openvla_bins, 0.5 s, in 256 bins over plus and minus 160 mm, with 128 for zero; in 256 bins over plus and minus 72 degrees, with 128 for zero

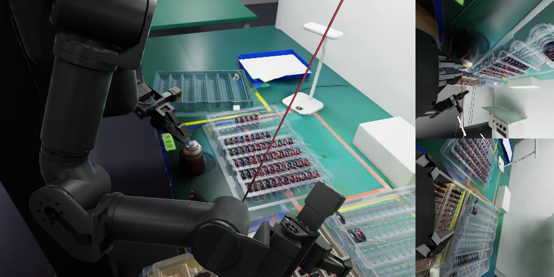R 239 211 647, 64 16 75, 61 49 -62, 107. L -72 -7 984, 74 64 -19, 31 -58 -75, 15. Camera 727, 0 -78 -63

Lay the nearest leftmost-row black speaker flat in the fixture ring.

128 128 128 128 128 128 255 112 102 123 128 128 128 36
